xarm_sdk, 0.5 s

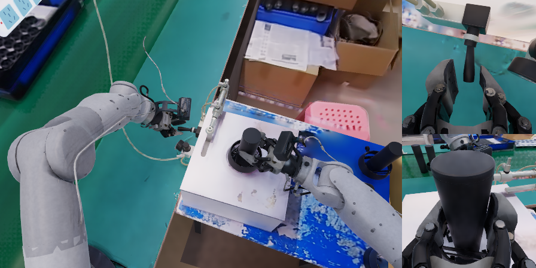R 493 44 233, 18 98 0, 98 -18 0, 53. L 564 268 99, 28 -58 -77, -95 -26 -16, 30. Camera 116 56 911, 48 15 -87, 30 -95 0
right.set_servo_cartesian([493.0, 43.6, 233.5, 55.3, -89.7, -155.9])
right.set_gripper_position(354)
left.set_servo_cartesian([563.8, 267.7, 98.6, -168.2, -38.4, -82.3])
left.set_gripper_position(203)

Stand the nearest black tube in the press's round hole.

right.set_servo_cartesian([492.2, 45.2, 222.5, 182.1, -89.7, 77.7])
right.set_gripper_position(574)
left.set_servo_cartesian([563.5, 267.5, 98.4, -168.2, -38.4, -82.3])
